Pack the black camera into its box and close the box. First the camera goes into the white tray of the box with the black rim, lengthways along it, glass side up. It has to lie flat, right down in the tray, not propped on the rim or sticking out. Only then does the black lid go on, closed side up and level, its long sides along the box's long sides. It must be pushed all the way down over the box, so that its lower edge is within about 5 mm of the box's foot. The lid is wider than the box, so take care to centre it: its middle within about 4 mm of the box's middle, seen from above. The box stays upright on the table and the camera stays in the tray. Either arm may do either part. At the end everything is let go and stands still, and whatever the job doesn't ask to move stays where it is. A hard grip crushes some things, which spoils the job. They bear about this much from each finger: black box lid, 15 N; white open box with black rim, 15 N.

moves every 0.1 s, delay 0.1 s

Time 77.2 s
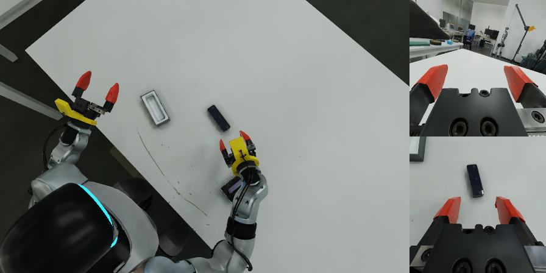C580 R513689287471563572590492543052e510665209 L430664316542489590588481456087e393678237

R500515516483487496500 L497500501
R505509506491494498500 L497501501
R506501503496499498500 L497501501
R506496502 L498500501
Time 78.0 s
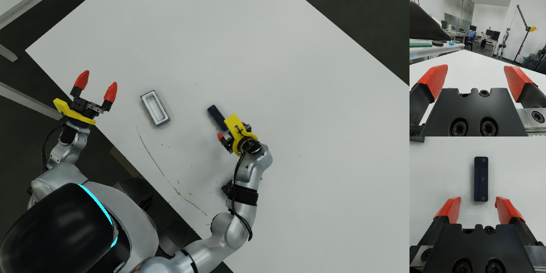C580 R511695292463577553582500558052e510657224 L429664317541489590589481457087e392678237

R503495502
R502497501
R501499500
R501499500
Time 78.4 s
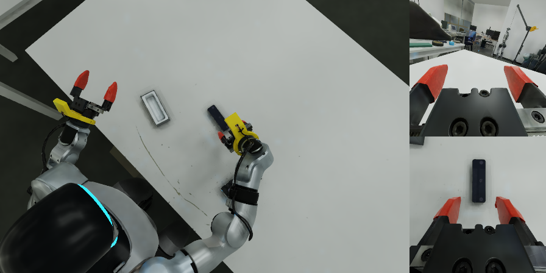C580 R512694292464576553582499557052e510656225 L429664317541489590589482457087e392678237

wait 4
R494508511
R488516521
R488523520
R495526512
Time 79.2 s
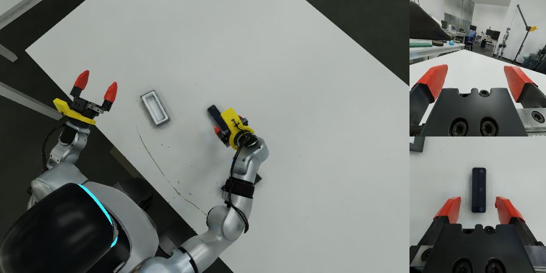C580 R509696297462575554581499558052e507657229 L429664317541489590589482457087e392678237

R499521505
R500516502
R501509500
R500505500
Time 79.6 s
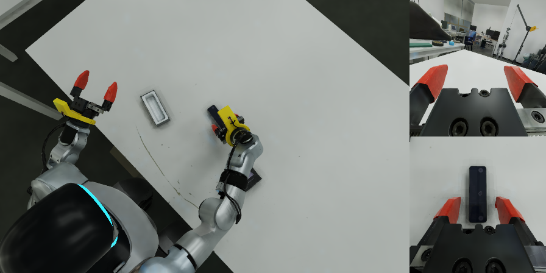C580 R508703299463576554582499557052e504657233 L429664317541489590589482457087e392678237

R499503500
R498502500
R498502500
R498502500
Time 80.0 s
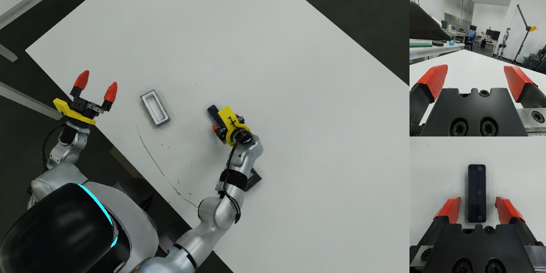C580 R508703300464576554582499557052e503657233 L429664317541489590589482457087e392678237

hold
hold
hold
hold
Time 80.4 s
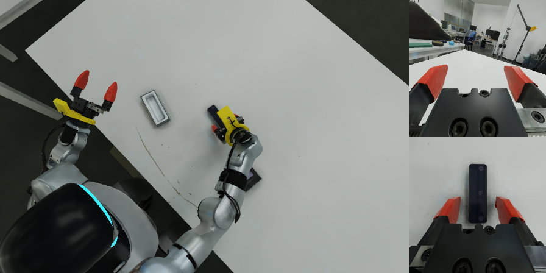C580 R508703299464576554582499557052e503657233 L429664317541489590589482457087e392678237

hold
R500500500501500501463
R500500500500500501463
R500500500500500501478
R501501499500501500488
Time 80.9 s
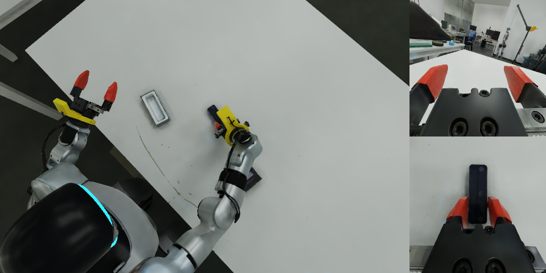C580 R508703300464576554582498558027e503657234 L429664317541489590589482457087e392678237

R501500499500501500488
R500500499500500500488
hold
hold
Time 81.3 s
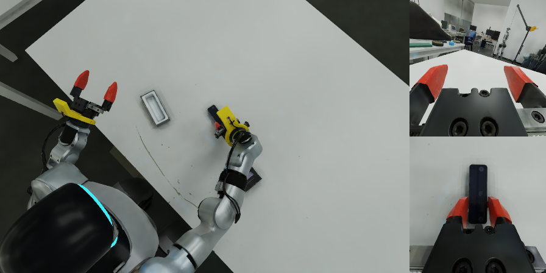C580 R508703300464576554582498557027e503657233 L429664317541489590589482457087e392678237

hold
hold
R496485501
R491470501500502500490
R466463504500503501490
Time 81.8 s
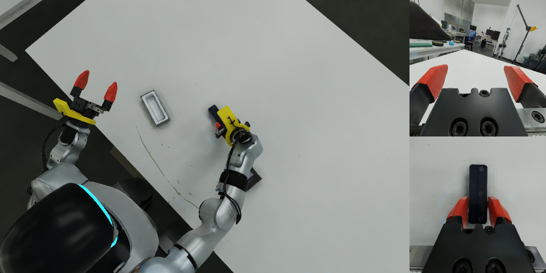C580 R508701299465577554582498557027e504658233 L429664317541489590589482457087e392678237

R441465506501504502490
R427481506501504502490
R425493506500505501490
R442502504500505500490
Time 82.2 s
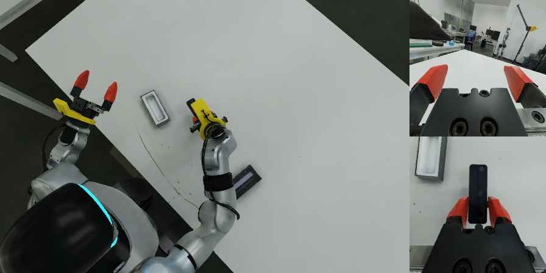C580 R488692302467576555585499553027e502660232 L429664317541489590589482457087e392678237

R461504503500505499490
R485503502501504499490
R495500502
R501498501
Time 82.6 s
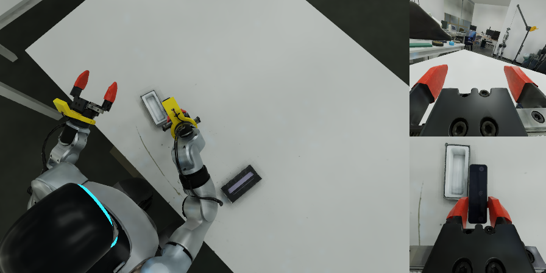C580 R474694302468577556587500550027e494665236 L429664317541489590589482457087e392678237

R500498501
R500498501
R500498501
R499499501
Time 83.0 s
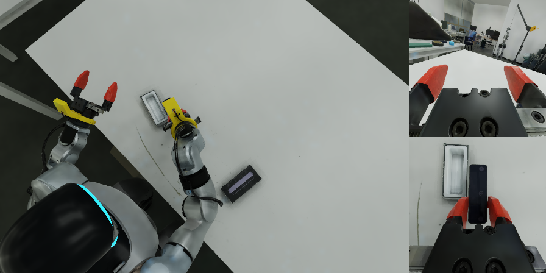C580 R474694302469577556587499549027e494665236 L429664317541489590589482457087e392678237

hold
hold
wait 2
R487500504496500504490
R475501508492500508490
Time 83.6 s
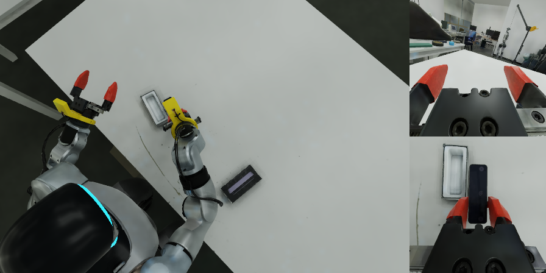C580 R474693303469576557587499549027e493665236 L429664317541489590589482457087e392678237

R469503509488500511490
R473506507487501511490
R481506504490500508490
R485506503493500507490
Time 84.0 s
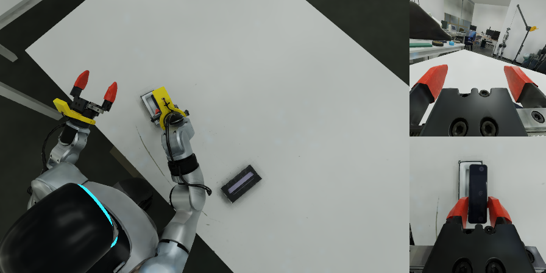C580 R464694306461578548586513548027e487661242 L429664317541489590589482457087e392678237

R486506503494500506490
R488503501496500505490
R494506500497500503490
R498508500
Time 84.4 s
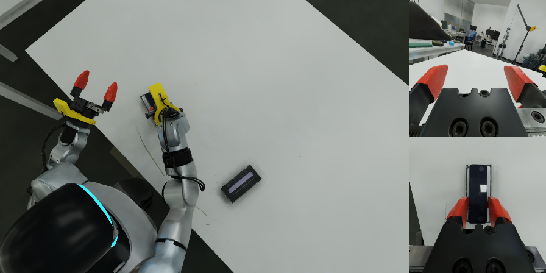C580 R460695308457579544586521547027e483658245 L429664317541489590589482457087e392678237

R499509502
R498505504
R499505504503499497490
R500505503506500494490
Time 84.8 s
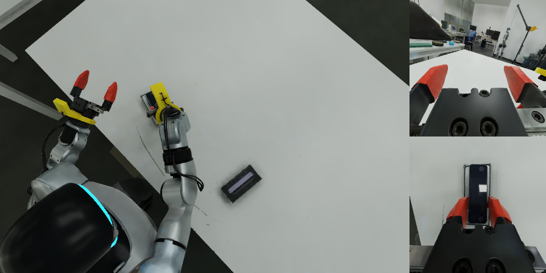C580 R460698309456578544586522546027e482658245 L429664317541489590589482457087e392678237

R498504501509500491490
R498502500510499489490
R497502498511499488490
R497502498511499488490
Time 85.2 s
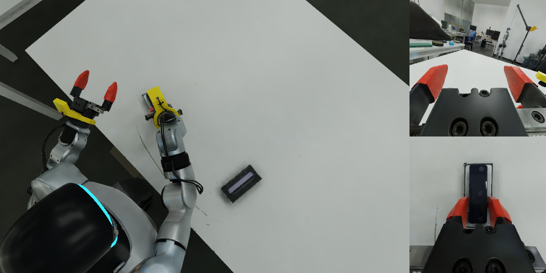C580 R460699309462577551588512547027e482662243 L429664317541489590589482457087e392678237

R497501498507499492490
R498499500503498495490
R498500500501498497490
R498501499
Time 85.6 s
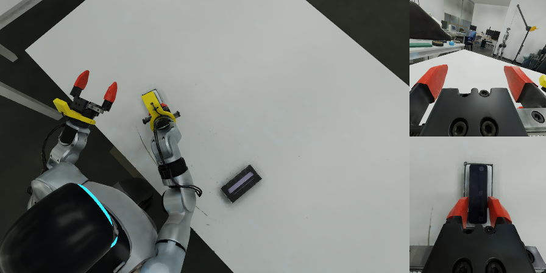C580 R460700309469576558588499548027e482666240 L429664317541489590589482457087e392678237

R498502499
R498501499
hold
hold
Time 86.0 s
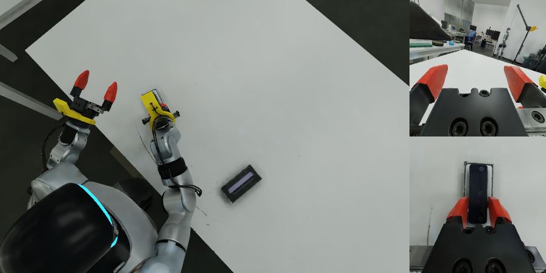C580 R460700309470576558587498548027e482666240 L429664317541489590589482457087e392678237

hold
hold
R500498500500500500514
R500496500500500501514
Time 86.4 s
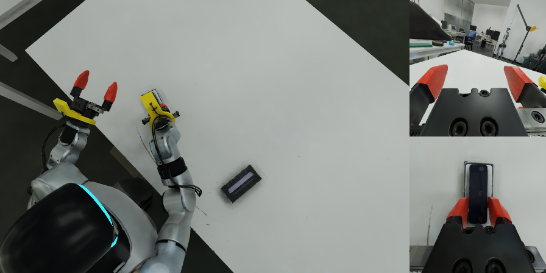C580 R459700309470576558587498549029e482666240 L429664317541489590589482457087e392678237

R500497500499500501510
hold
hold
hold
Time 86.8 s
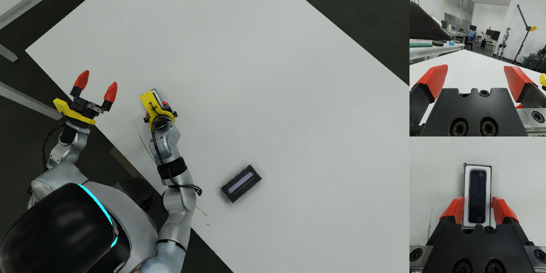C580 R460699309470576558587497549040e482666241 L429664317541489590589482457087e392678237

hold
hold
hold
hold
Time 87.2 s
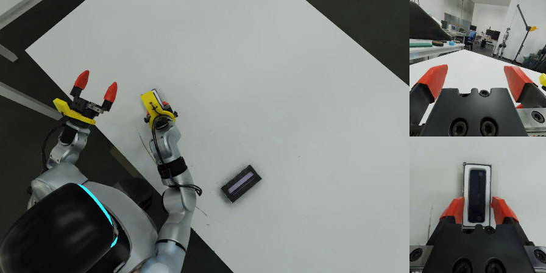C580 R460699309470576558587498548040e482666240 L429664317541489590589482457087e392678237

R506489491
R512479483
R524475468502512500533
R531479456503523501533
R540483449504532500519
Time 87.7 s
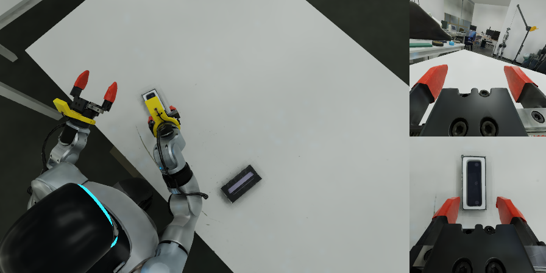C580 R467694302476576561592498540062e486669237 L429664317541489590589482457087e392678237

R536485444503530501500
R536487439504533503500
R544487435505537503500
R542490437504536503500e543498437
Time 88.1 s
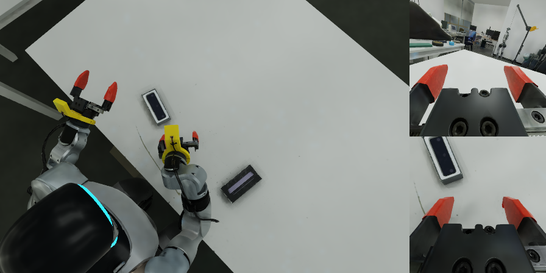C580 R482691284504573568600494500073e493675223 L429664317541489590589482457087e392678237

R535493444504533503500
R529498447505533505500
R533500448505534504500
R538501448506535502500
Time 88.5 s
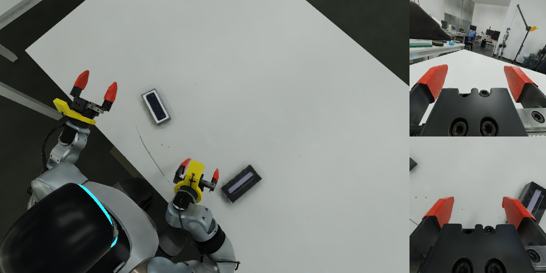C580 R498689262532571563591496458073e504673200 L429664317541489590589482457087e392678237

R540501449506535502500
R536498460506529500500
R530496471505522498500
R517497485504512498500
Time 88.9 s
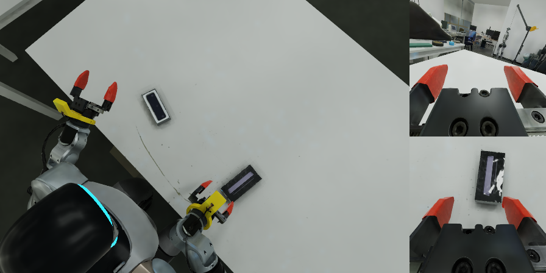C580 R510691244551571549569500427073e502669182 L429664317541489590589482457087e392678237

R509498493502506498500
R504498498501502498500
R502500497
R502500497
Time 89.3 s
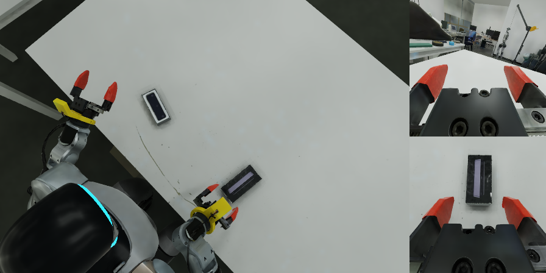C580 R513690242556568547563502423073e500668179 L429664317541489590589482457087e392678237

R502501497
R502501498
R501501498
hold
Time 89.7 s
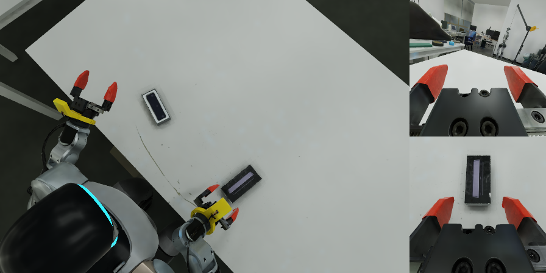C580 R513690241556568547563501422073e500668179 L429664317541489590589482457087e392678237

hold
hold
hold
R510506508
R519513516499501500500
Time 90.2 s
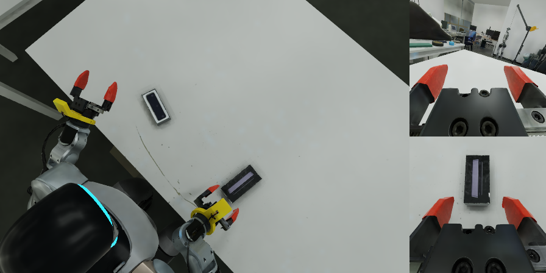C580 R514691241556568547563501422073e500668179 L429664317541489590589482457087e392678237

R524521520
R522527519
R517529513
R512527509499501500500
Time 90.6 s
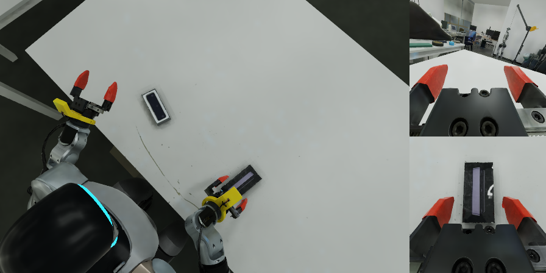C580 R521697248557568546562501422073e501670183 L429664317541489590589482457087e392678237

R506520504
R503514502
R501507501
R500503501
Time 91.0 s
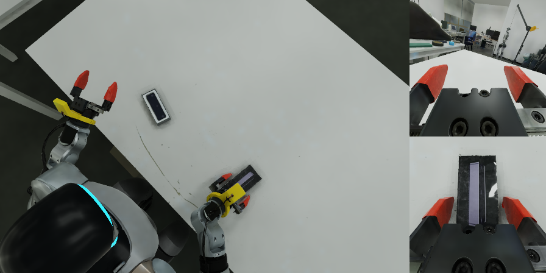C580 R523704249557569545561501421073e500672184 L429664317541489590589482457087e392678237

hold
hold
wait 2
R499501501500500500495
R499500501500500500495
